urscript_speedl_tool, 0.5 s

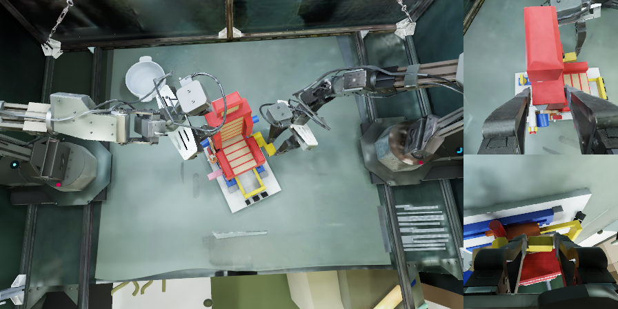R 110 776 225, -54 71 -45, 42 -23 -88, 30. L -47 615 240, 67 67 32, 42 2 -91, 39. Camera 861, -1 97 26, 100 1 0

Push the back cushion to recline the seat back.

speedl(in_tool([-0.011, -0.003, -0.011, -0.23, 0.00, 0.21]), a=5) # right
rq_move(255) # right
speedl(in_tool([0.000, 0.000, 0.000, 0.00, 0.00, 0.00]), a=5) # left
rq_move(97) # left
